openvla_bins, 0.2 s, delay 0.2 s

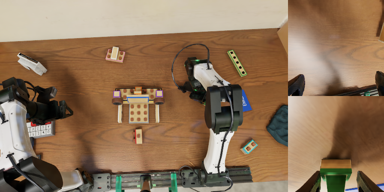R 293 15 938, 43 51 75, 49 -82 28, 39. L -325 76 756, 31 22 93, 93 -25 -25, 81. Camera 911, -1 -35 -94

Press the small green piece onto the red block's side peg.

128 128 128 127 128 128 0 128 128 128 128 128 128 223
